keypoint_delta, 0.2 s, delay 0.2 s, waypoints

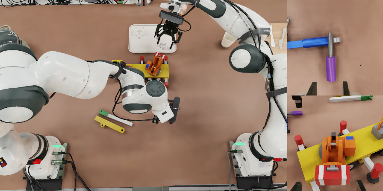R 102 891 625, -31 69 -66, -91 0 42, 74. L 67 973 253, 10 99 -3, -27 0 -96, 38. Camera 1033, -1 94 35, 100 1 0

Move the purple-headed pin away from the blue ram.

R499500501502499497494499501 L512535499501499492505499500
